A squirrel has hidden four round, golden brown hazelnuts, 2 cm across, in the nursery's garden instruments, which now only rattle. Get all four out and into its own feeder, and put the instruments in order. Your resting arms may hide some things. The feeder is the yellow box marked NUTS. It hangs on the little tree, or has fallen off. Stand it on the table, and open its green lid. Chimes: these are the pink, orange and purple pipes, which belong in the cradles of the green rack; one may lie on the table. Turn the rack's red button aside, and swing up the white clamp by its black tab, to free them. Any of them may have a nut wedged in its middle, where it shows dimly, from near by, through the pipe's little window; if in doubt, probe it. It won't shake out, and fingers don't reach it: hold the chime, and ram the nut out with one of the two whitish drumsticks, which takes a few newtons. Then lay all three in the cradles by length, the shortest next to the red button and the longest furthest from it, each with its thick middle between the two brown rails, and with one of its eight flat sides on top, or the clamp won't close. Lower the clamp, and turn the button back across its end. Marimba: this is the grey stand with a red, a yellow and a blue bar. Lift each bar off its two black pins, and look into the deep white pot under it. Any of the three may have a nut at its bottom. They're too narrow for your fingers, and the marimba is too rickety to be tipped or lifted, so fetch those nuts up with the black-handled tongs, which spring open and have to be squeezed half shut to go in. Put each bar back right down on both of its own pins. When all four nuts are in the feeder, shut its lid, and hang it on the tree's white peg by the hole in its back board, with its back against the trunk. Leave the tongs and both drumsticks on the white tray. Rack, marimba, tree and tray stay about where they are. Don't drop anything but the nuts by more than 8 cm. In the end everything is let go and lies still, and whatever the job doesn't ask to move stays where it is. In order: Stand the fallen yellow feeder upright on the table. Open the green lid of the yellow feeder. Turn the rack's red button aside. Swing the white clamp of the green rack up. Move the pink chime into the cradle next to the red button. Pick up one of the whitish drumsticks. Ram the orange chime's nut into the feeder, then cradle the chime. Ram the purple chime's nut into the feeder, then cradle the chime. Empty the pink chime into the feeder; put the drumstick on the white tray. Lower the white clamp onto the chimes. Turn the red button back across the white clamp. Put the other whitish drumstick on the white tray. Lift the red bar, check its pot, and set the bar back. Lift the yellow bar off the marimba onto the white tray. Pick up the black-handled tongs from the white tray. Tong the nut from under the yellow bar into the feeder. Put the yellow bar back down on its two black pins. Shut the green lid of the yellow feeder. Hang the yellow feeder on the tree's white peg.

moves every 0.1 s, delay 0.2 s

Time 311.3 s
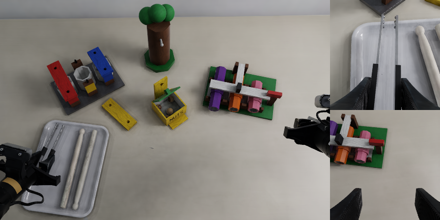C566 R582662314505578563599502489058 L416705309521568571596499473031

L502503500
L502500500
L503500500
L503500500
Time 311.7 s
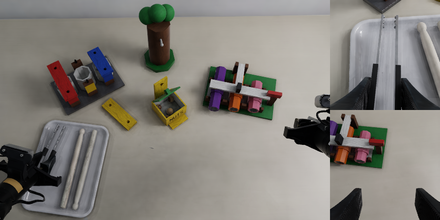C566 R582662314505578563599502489058 L416707309520568571596499473031

L503500500
L502500500
hold
L501500500500500499527
L501500500500500499527
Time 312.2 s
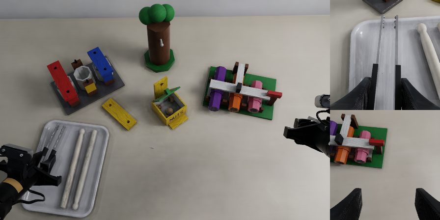C566 R582662314505578563599502489058 L416707309521567571596499473031

L501500500500500500515
hold
hold
hold
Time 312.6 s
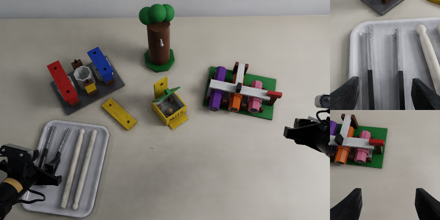C566 R582662314505578563599502489058 L416706309521567571596499473058

hold
L499487498
L499474497
L510471501496502501500
L517474507493504504500
L524485516491502505500
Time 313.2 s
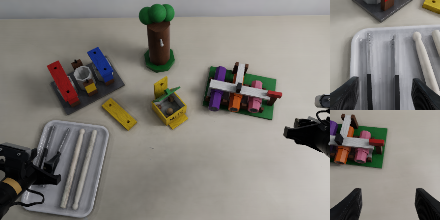C566 R582662314505578563599502489058 L420699309523567570596498471058

L527494522491499505500
L528499525492497505500
L516498521495496504500
L516499522495491503500
